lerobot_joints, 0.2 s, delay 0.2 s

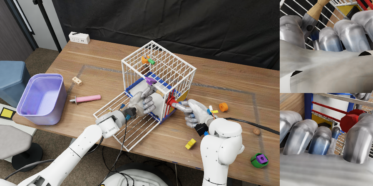R joints -59 -2 -2 -133 -47 -64 60, 507 -104 179, 16 93 -32, -53 36 77, 45, tips -50 -143 220, -54 -208 221, -19 -163 137, 1 -168 131, 22 -172 125. L joints 56 19 23 -103 -79 18 20, 584 5 177, 54 -69 48, 41 -28 -87, 21, tips -40 146 213, -42 191 217, -11 152 137, 10 155 132, 31 158 127. Camera 35 -43 880, 58 12 -80, 21 -98 0
{"right_j1.pos": -59.4, "right_j2.pos": -2.5, "right_j3.pos": -2.3, "right_j4.pos": -132.6, "right_j5.pos": -46.5, "right_j6.pos": -64.1, "right_j7.pos": 60.2, "right_grip.pos": 47, "right_thumb_x.pos": -49.6, "right_thumb_y.pos": -142.6, "right_thumb_z.pos": 219.6, "right_index_x.pos": -53.9, "right_index_y.pos": -208.0, "right_index_z.pos": 220.9, "right_middle_x.pos": -18.6, "right_middle_y.pos": -163.3, "right_middle_z.pos": 136.6, "right_ring_x.pos": 1.3, "right_ring_y.pos": -167.7, "right_ring_z.pos": 131.3, "right_little_x.pos": 21.9, "right_little_y.pos": -171.8, "right_little_z.pos": 125.4, "left_j1.pos": 56.4, "left_j2.pos": 18.6, "left_j3.pos": 23.1, "left_j4.pos": -103.2, "left_j5.pos": -79.1, "left_j6.pos": 17.5, "left_j7.pos": 20.2, "left_grip.pos": 22, "left_thumb_x.pos": -40.0, "left_thumb_y.pos": 146.1, "left_thumb_z.pos": 213.4, "left_index_x.pos": -42.2, "left_index_y.pos": 190.9, "left_index_z.pos": 216.8, "left_middle_x.pos": -10.8, "left_middle_y.pos": 152.4, "left_middle_z.pos": 136.8, "left_ring_x.pos": 9.7, "left_ring_y.pos": 155.0, "left_ring_z.pos": 131.7, "left_little_x.pos": 30.6, "left_little_y.pos": 158.3, "left_little_z.pos": 126.8}

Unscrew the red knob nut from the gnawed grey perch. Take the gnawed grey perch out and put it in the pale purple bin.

{"right_j1.pos": -58.8, "right_j2.pos": -2.2, "right_j3.pos": -2.9, "right_j4.pos": -132.0, "right_j5.pos": -46.7, "right_j6.pos": -64.3, "right_j7.pos": 59.8, "right_grip.pos": 6, "right_thumb_x.pos": -46.5, "right_thumb_y.pos": -151.0, "right_thumb_z.pos": 218.0, "right_index_x.pos": -49.9, "right_index_y.pos": -200.1, "right_index_z.pos": 220.0, "right_middle_x.pos": -18.6, "right_middle_y.pos": -163.3, "right_middle_z.pos": 136.6, "right_ring_x.pos": 1.3, "right_ring_y.pos": -167.7, "right_ring_z.pos": 131.3, "right_little_x.pos": 21.9, "right_little_y.pos": -171.8, "right_little_z.pos": 125.4, "left_j1.pos": 56.4, "left_j2.pos": 18.6, "left_j3.pos": 23.1, "left_j4.pos": -103.1, "left_j5.pos": -79.1, "left_j6.pos": 17.5, "left_j7.pos": 20.2, "left_grip.pos": 0, "left_thumb_x.pos": -40.0, "left_thumb_y.pos": 146.0, "left_thumb_z.pos": 213.4, "left_index_x.pos": -42.2, "left_index_y.pos": 191.0, "left_index_z.pos": 216.8, "left_middle_x.pos": -10.8, "left_middle_y.pos": 152.4, "left_middle_z.pos": 136.8, "left_ring_x.pos": 9.7, "left_ring_y.pos": 155.0, "left_ring_z.pos": 131.7, "left_little_x.pos": 30.6, "left_little_y.pos": 158.3, "left_little_z.pos": 126.8}
